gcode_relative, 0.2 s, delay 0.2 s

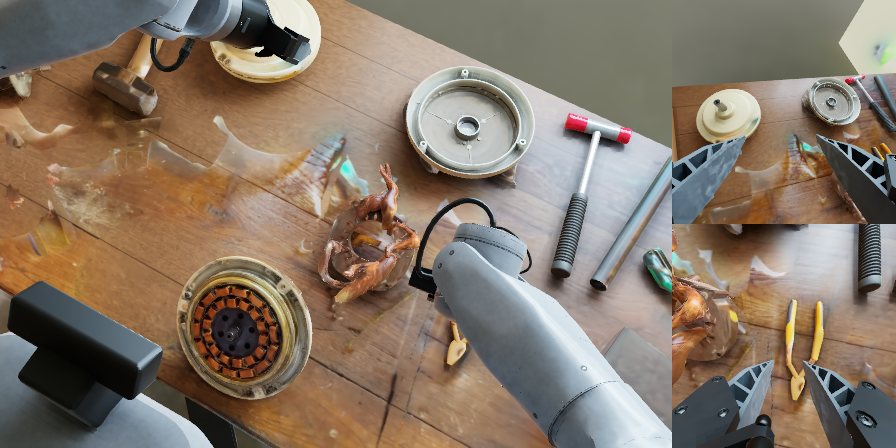R 405 -203 69, 24 4 -97, 15 -99 0, 32. L 556 153 237, 54 -19 -82, -18 -98 10, 83. Camera 3 -233 1087, 38 21 -90, 48 -88 0

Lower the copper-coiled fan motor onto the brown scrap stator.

T1 G91 G1 X0.0 Y0.0 Z0.0 A0.0 B0.0 C0.0 S32.8
T2 G91 G1 X-1.0 Y-23.7 Z-16.6 A-6.0 B0.6 C0.0 S82.6
